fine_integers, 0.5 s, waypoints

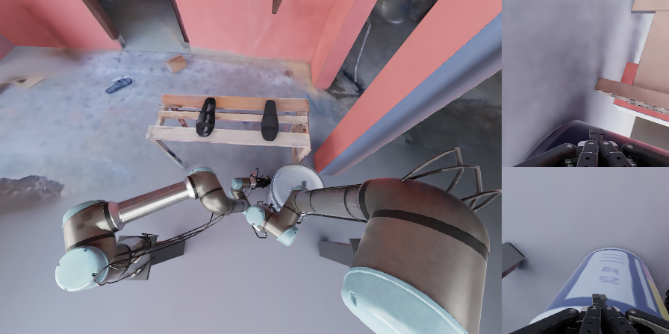R 200 -132 280, 13 -40 -91, 70 69 -21, 1. L 451 -156 44, 18 -87 -45, 35 -37 86, 0. Camera 104 4 1178, 38 1 -92, 1 -100 -1
19983,-13182,28004,10367,26311,-4887,57,45147,-15643,4416,19827,4753,-397,13

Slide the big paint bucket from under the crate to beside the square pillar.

21012,-12821,27422,11173,26061,-5266,0,45333,-16441,4065,20017,4124,-784,8
